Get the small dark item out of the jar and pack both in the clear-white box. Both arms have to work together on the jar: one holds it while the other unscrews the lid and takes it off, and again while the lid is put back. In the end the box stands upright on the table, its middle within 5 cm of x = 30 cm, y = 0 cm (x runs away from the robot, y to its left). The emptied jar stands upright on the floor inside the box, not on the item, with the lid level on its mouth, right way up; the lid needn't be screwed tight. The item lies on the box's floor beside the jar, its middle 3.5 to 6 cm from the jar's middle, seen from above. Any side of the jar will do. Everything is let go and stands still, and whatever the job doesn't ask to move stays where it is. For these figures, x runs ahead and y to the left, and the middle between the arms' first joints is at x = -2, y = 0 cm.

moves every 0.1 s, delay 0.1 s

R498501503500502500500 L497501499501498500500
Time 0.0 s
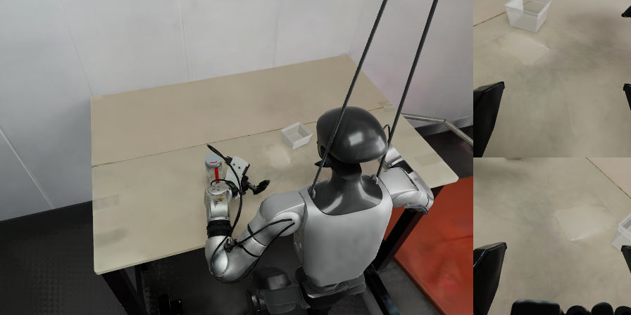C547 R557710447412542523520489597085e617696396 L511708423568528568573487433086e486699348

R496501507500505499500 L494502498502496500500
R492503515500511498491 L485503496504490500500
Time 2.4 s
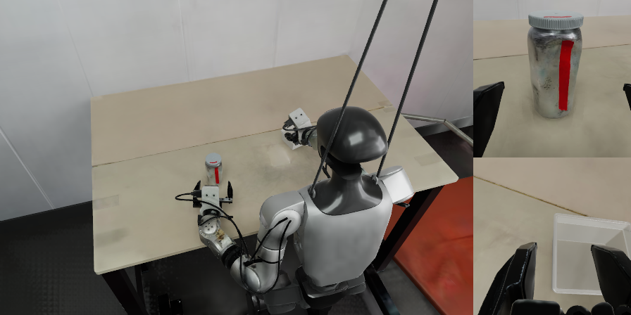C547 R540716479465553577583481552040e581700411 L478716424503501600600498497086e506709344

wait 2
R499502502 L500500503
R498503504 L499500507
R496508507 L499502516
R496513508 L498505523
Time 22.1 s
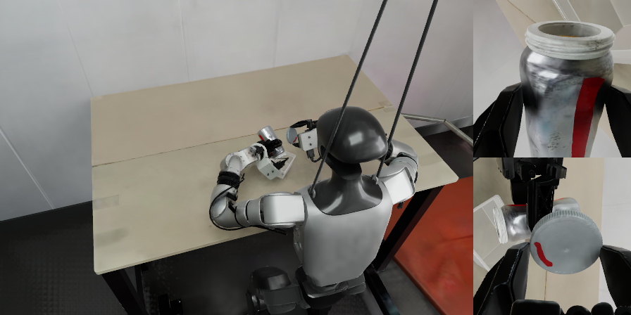C547 R535689447428551547478419555049e608681418 L525713457557547568437578499054e486695384

L495496502479488479490
L494493503481487478490
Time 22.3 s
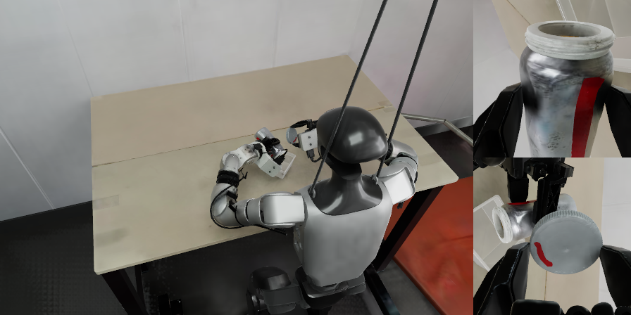C547 R535689447428551547478419555049e608681418 L524713457556550566447583483054e486695385

R499502500 L494492504487488476490
R499504501501500501490 L494491504492488474490
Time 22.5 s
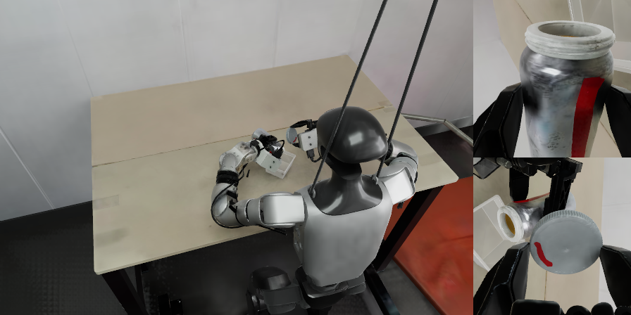C547 R535689447428551547478419555049e608681418 L523712458558548566463587468054e487696385

R498508503503499503490e503512492 L493493505498488473490
R497511504505497503490 L493491506504488472490
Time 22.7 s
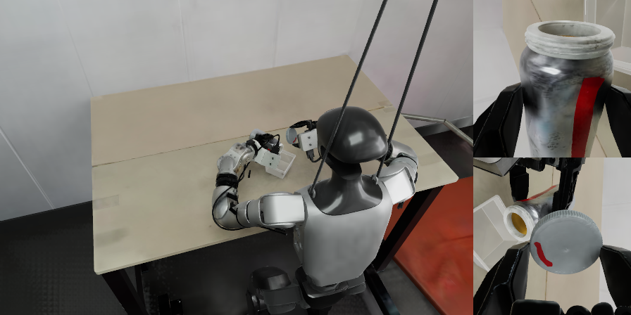C547 R535690447428551547479419555049e608682417 L522711458559544568475590464054e488698384

R496512506507496504490 L492489507508488472490
R495510507509496505490 L491489507509488472490
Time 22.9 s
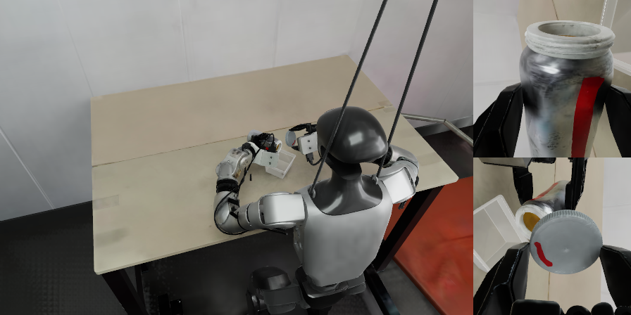C547 R535693447426548547480418553049e609685415 L520711459559532574493593465054e489700381

R494512507508496505490 L493489506508489475490
R492513506507495504490 L494491505508490477490
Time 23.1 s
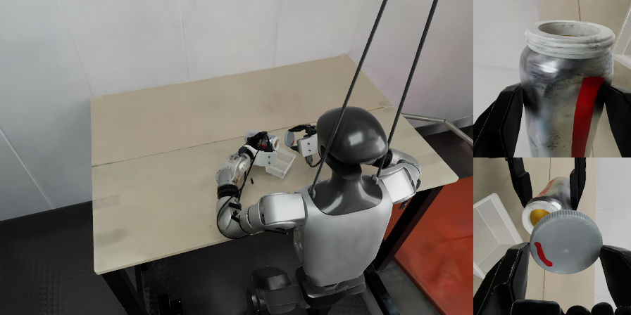C547 R534695449424544548482415549049e610687413 L519709461557519580511595470054e491703380

R489512507505496502490 L496493503506493484490
R487511506503497502490 L498496502504496488490
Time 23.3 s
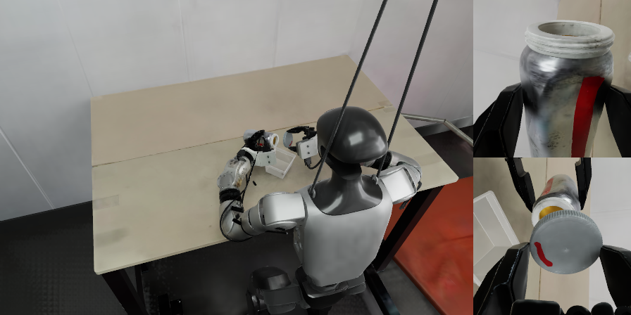C547 R533698451422540548482412545049e610688412 L518708462554508584524594475054e493705379

R485509507 L501497500502499494490
R484507508 L503499499501500496490
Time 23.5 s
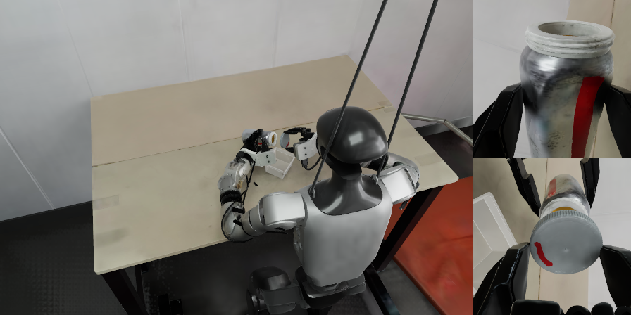C547 R531700452421539548483412544049e609689413 L517707463551504586530593478054e494705378

R484506507 L504499498
R487506506 L505499498
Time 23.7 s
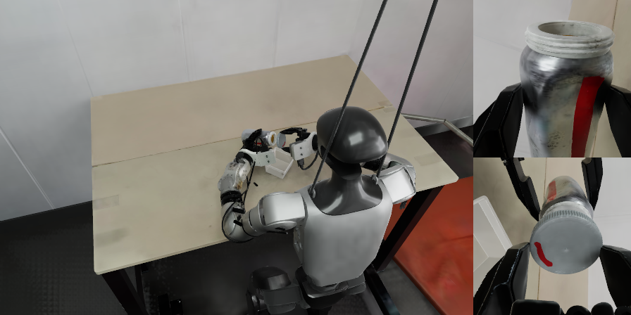C547 R528701454421539547483412543049e607690414 L517707463551503586531592478054e494705378

R489504505 L505499498
R490502504 L505499498
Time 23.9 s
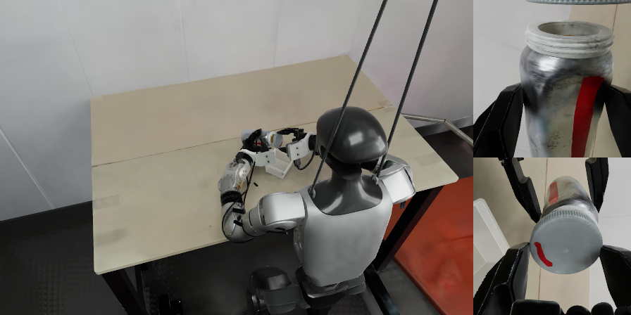C547 R526703455421539548483412544049e604691415 L517707463550503586532592479054e494706378

R491501503 L505499499
R492501502 L504499499
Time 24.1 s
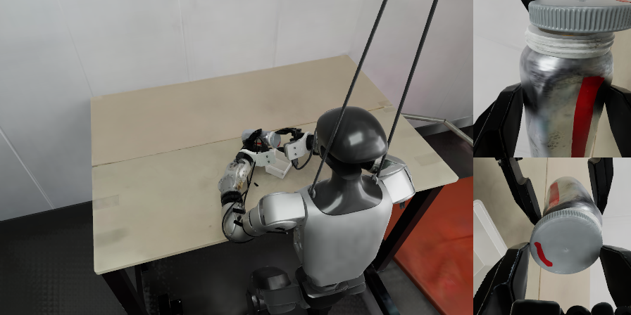C547 R525703456421539548483412543049e603691415 L517707463550502586532592479054e494706378

R493500501 L504499499
R495502499 L504498499
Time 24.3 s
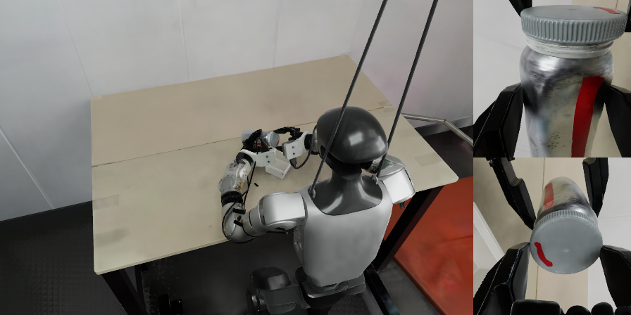C547 R524703457421538548483411543049e602691416 L517707462551503586532592478054e494706378

R496500498
R497500497
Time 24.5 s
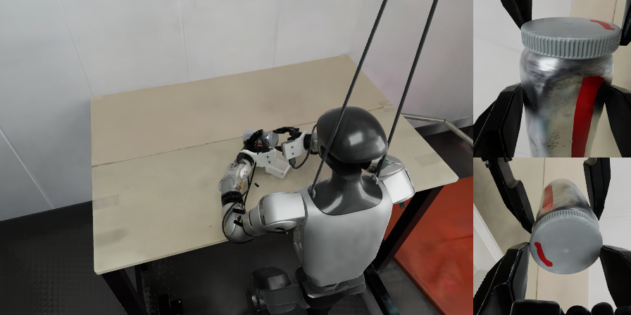C547 R524704457421538548483411543049e602691416 L518708462551503586532592478054e494706378

R497500497
R497500497
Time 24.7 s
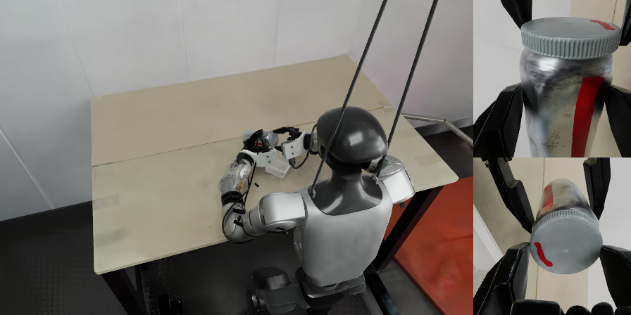C547 R523704457421538548483411543049e602691416 L518708462551503586533592478054e494706378

R497500497 L501498500
R497500497
R498500497
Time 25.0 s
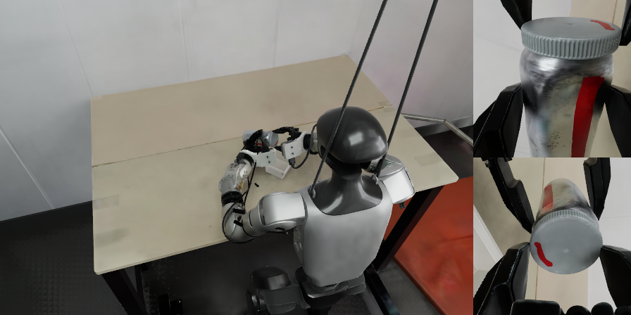C547 R523704457421538548483411542049e602691416 L517708462551503586533592478054e494706378

R498500497
R498500497489504506490
R498500498478509513490
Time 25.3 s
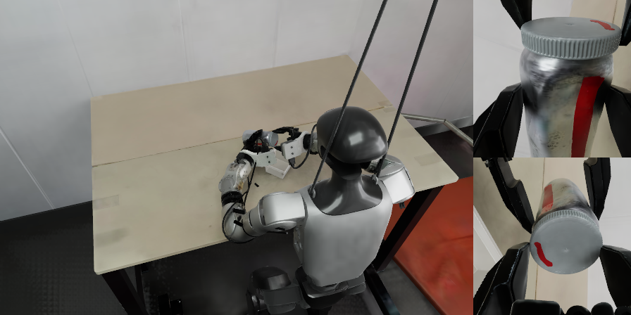C547 R523704457421538548484411543049e601691416 L517708462551503586533592478054e494706378

R500500499462517523490
R501499499451522529490 L502499500
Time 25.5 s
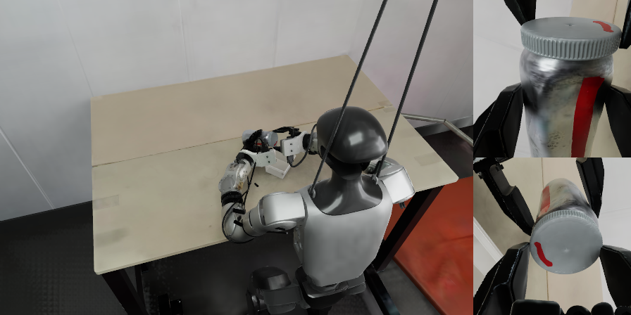C547 R523704457421538549496418557049e599693415 L517708462550503586533592478054e494706378

R501499499445525533490 L502499499
R502500499444525533490 L503499499
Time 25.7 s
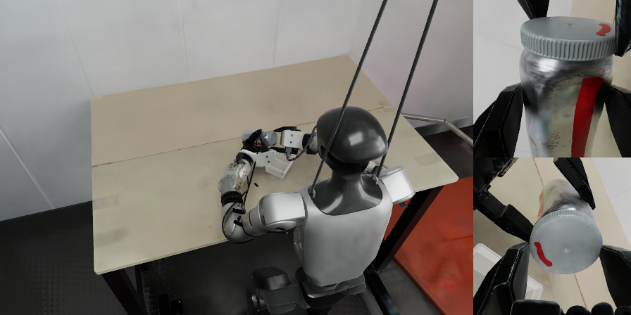C547 R523704457421537549519440577049e595698412 L517707463550502586533592478054e494706378

R503501500453521528490 L504500499
R503501500462517522490 L504500499
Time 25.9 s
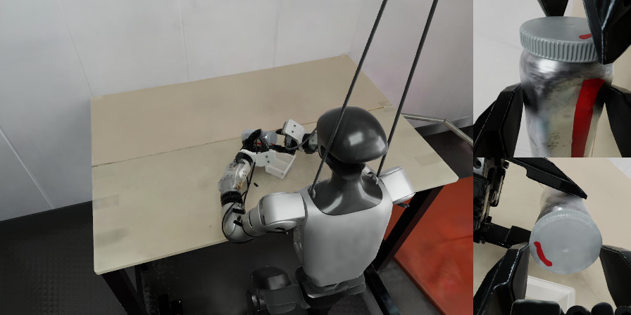C547 R522703457421537549541473587049e589702409 L516707463550502586533592479054e494706378

R503501499479510512490 L504501499
R503502499490504504490 L504501499
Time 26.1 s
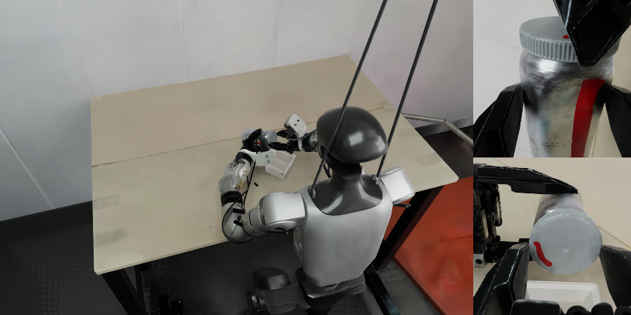C547 R522703457421537549553501585049e584704407 L517707463550502586533592479054e494706378

R501502498 L503501499
R500502499 L502502499
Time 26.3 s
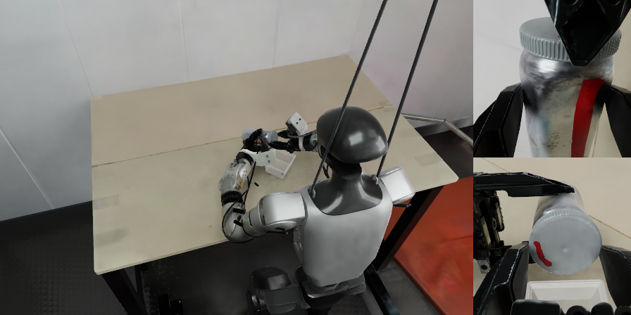C547 R523703457421537549553503585049e583704406 L517707463551502586533592479054e494706378

R500502499 L501501499
R500502499
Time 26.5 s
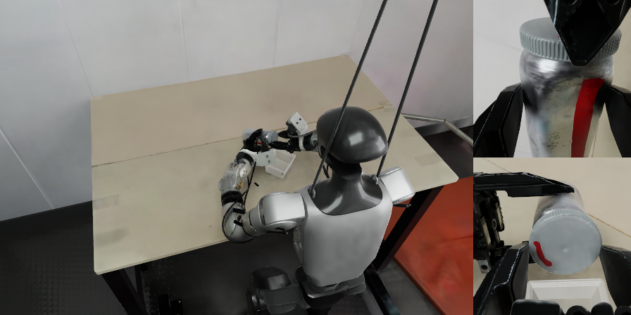C547 R523703457421537548553503585049e583704406 L517707463551502586533592479054e494706378

R499501498
R499501498
R499501498500500500517
R499501499501500500517
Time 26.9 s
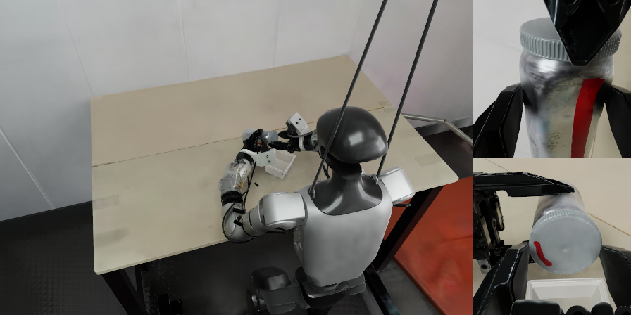C547 R523703456421538548553503585050e583704406 L517707463551502586533592479054e494706378

R500500499501500500514
R500500500 L491505504497496500490
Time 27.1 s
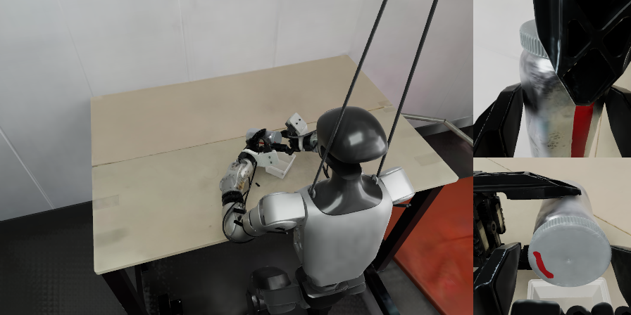C547 R522704456421538548553503585064e583704406 L520706461554500584532592479054e494706378

L491505503498497500490
L493503502
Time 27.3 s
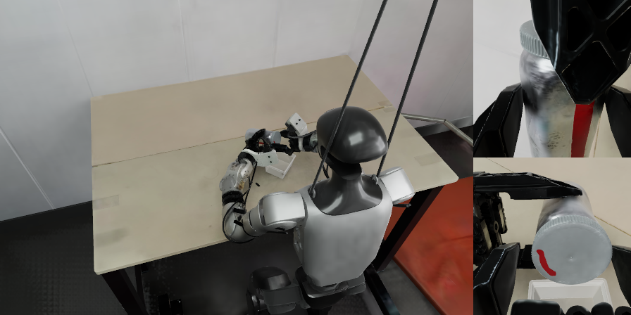C547 R522704456421538548553503585065e583704406 L519706462553501585532592479054e494706378

L496502501
R504498498 L498499501
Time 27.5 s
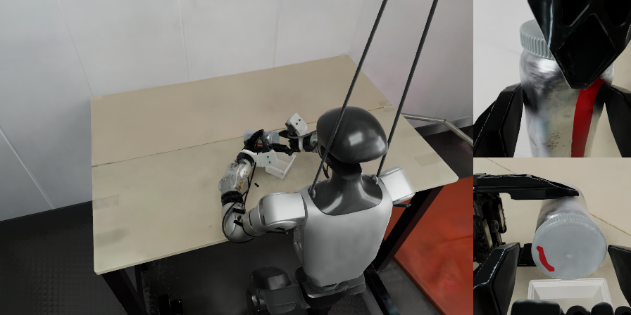C547 R522704456421537548553503585065e583704406 L518707462552502585533592478054e494706378

R507497496
R514494493500498498500 L500500500
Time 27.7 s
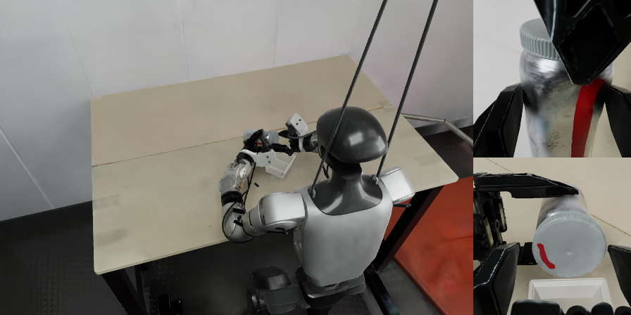C547 R523703456421537548553502585065e584704406 L518707462552502585533592478054e494706378

R520491492500497496500 L501499500499500499490
R523489490502493493506 L504499499496500493490
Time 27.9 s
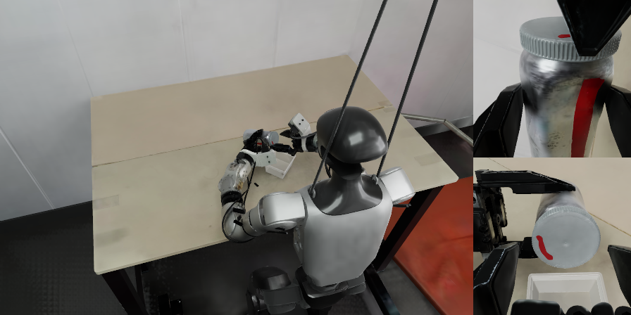C547 R526702455421538548553501585065e585704406 L518707462552502585533592478054e494706378

R522488490503490491506 L507499497492500488490
R521489493504487488508 L512499495488500480490
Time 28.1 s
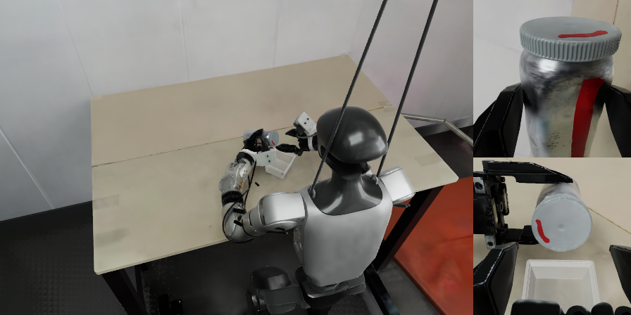C547 R530701453421542545549497587069e589702408 L518707462552502585537590476054e495706378

R519489495504486486506 L514499494485500475490
R519490496505486485508 L515498494484500471490
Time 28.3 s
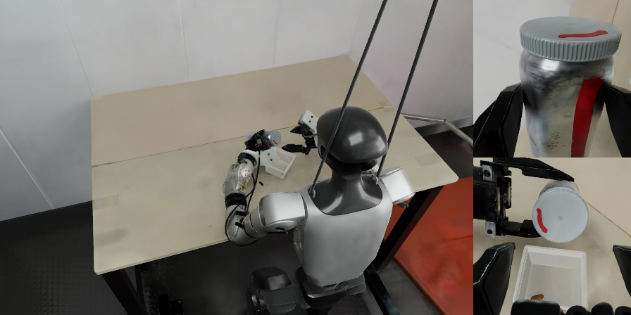C547 R535698452422548540539488591075e595697413 L521707461552502586551580468054e498708376

R519492495504485485506 L516498494483501471490
R518493496503487486507 L516498494483501471490
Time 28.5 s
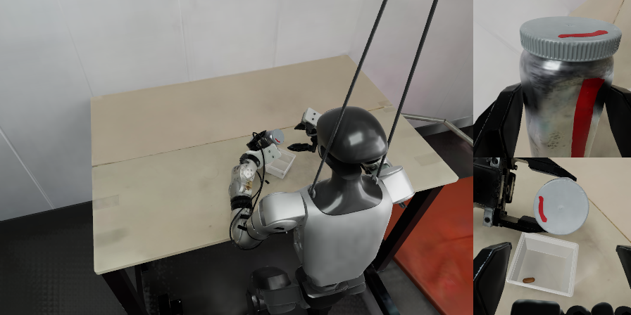C547 R537697451423553535531483593078e599693415 L523706460551501586561570462054e500710375

R516492498503488488505 L517498493482501471490
R512494500502492492500 L518499493482501471490
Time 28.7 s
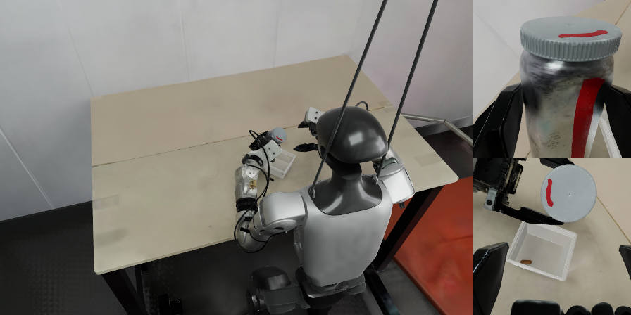C547 R541696450425559530521479595083e603688417 L526705459551500586572553456054e503711374

R509495502502495495500 L519500492482502471490
R505495503 L519500492483502473490
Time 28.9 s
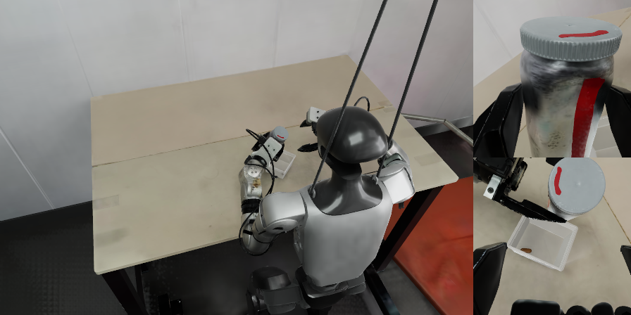C547 R542695449427563526514476596084e605685418 L528705458551500586581535452054e507712373

R504495504 L518500492485502475490
R503495505 L515500494488502481490
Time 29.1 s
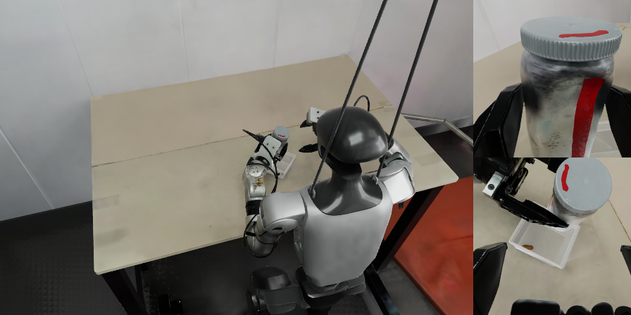C547 R543695449427564525512476596084e606684418 L531704457551500586585516450054e510713373

R503495505 L513501495492502487490
R503495505 L509501497496502493490
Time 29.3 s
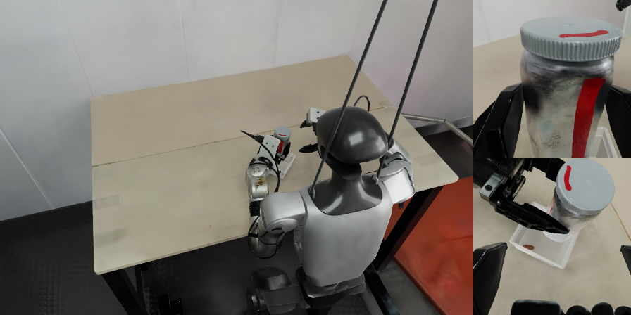C547 R543695449427564525511476596084e606684418 L532704457551500586586503449054e512713373

R503495506 L508501497498502497490
R502496505 L507501497
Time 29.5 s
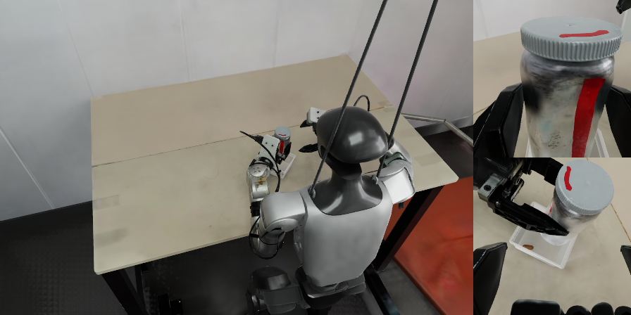C547 R543695449427564525512476596084e606684418 L532704457551500586586499450054e513714373

R502497504 L508501497
R501498502 L508500498
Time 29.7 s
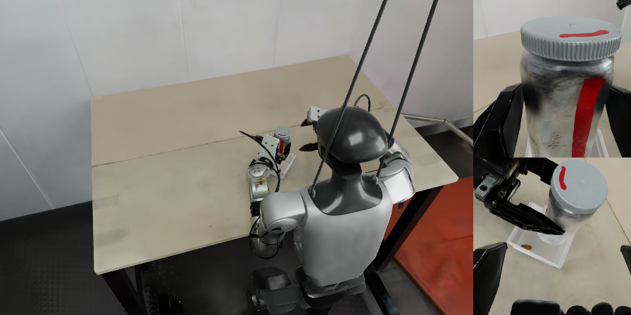C547 R543695450427563526513476596084e606684418 L532704456550501586586498450054e513714373

L508501498
L506501498
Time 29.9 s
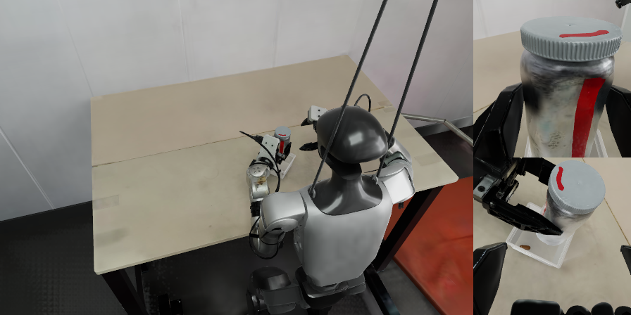C547 R543694450427563526513476596084e606684418 L533704456551501586586498449054e513714372

L504500498
L502500499
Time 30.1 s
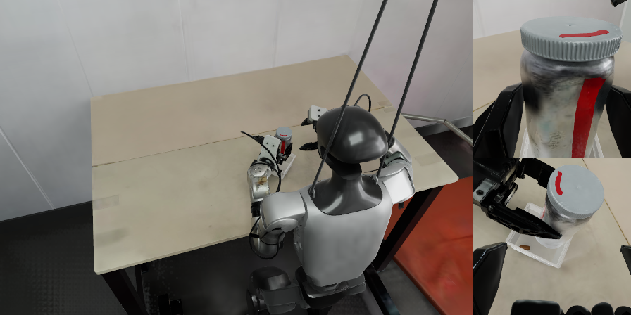C547 R543694450427563526513476596084e606684418 L534704456551501586586498449054e513714372

hold
hold
